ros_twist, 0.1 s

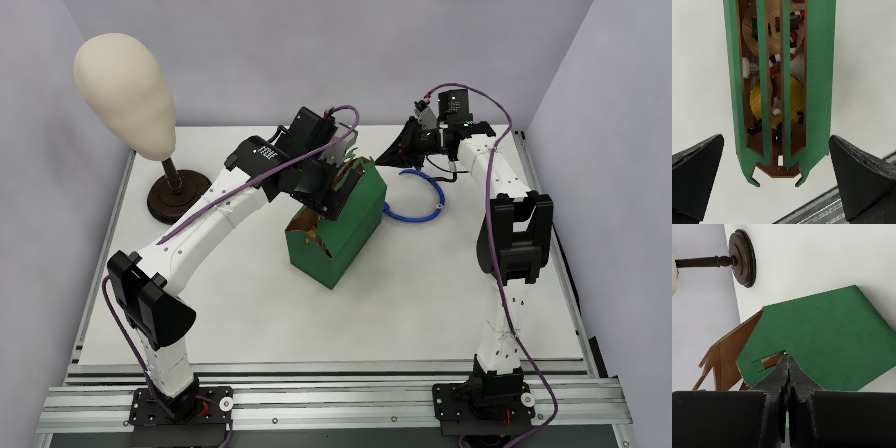R 500 -116 183, 36 76 -54, -3 -56 -83, 0. L 338 23 254, 49 -34 -80, -58 -82 -1, 89. Camera -154 3 952, 53 -1 -85, -1 -100 1

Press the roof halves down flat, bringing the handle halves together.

right_twist: {linear: {x: 0.000, y: 0.000, z: 0.000}, angular: {x: 0.00, y: 0.00, z: -0.05}}
right_gripper: {position: 0.000}
left_twist: {linear: {x: 0.001, y: -0.013, z: -0.092}, angular: {x: 0.01, y: 0.04, z: 0.09}}
left_gripper: {position: 0.085}
